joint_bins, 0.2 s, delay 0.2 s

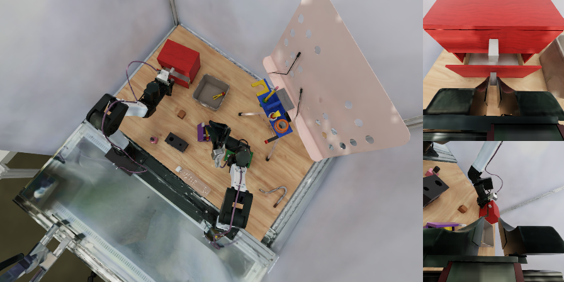R joints 24 109 54 82 -77 -35, 328 10 228, -20 97 10, 49 2 87, 34. L joints 3 104 33 52 -7 -3, 439 354 50, 93 19 -31, 20 -98 0, 14. Camera 170 -107 1087, 13 8 -99, 60 -80 1

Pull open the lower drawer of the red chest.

128 128 128 128 128 128 95 127 121 119 129 127 128 0
